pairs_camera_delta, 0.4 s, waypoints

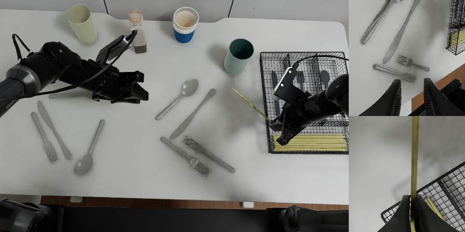R 266 24 787, -33 30 89, 56 -70 45, 3. L -83 -47 724, 67 26 69, 74 -22 -64, 21. Camera 845, 2 -33 -94

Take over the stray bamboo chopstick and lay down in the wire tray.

R: position x=+101 y=+6 z=+7 rotation rx=-2.7 ry=+1.9 rz=-28.4 grip=-3 | L: position x=+0 y=+0 z=+0 grip=+1
